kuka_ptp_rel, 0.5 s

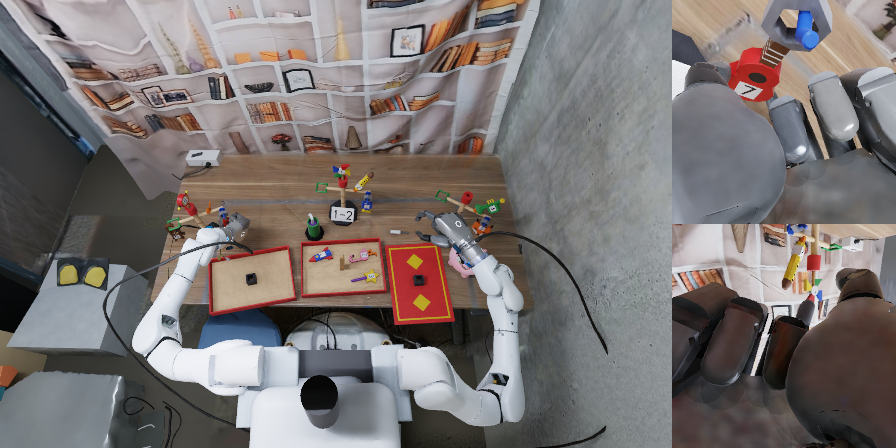R joints -82 -43 32 -112 -8 36 21, 462 -279 327, 39 65 -65, -86 1 -51, 31, tips -38 -144 234, -36 -183 233, -9 -140 134, 11 -142 126, 27 -153 114. L joints 41 66 20 -104 133 -45 19, 596 418 113, 71 56 -42, 42 -82 -39, 42, tips -43 144 229, -43 197 230, -13 148 138, 9 151 137, 24 157 120. Camera -110 -33 1416, 47 2 -88, 0 -100 -2

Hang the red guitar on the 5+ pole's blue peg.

R: GRIP(32.8)
L: PTP_REL {A1 -0.36, A2 0.05, A3 0.05, A4 -0.08, A5 -0.05, A6 -0.24, A7 -0.07}
L: GRIP(57.2)
L: SET_thumb({thumb_x -2.8, thumb_y -5.5, thumb_z 0.9})
L: SET_index({index_x -1.9, index_y 5.1, index_z 0.4})
